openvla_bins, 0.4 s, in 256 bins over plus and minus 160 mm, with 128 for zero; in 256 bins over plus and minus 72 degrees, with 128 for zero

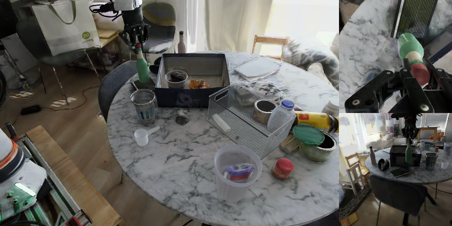R -129 -264 823, 7 74 67, 78 -45 43, 26. Camera 577, -7 -74 -67

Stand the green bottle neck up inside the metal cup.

135 144 56 128 128 128 0
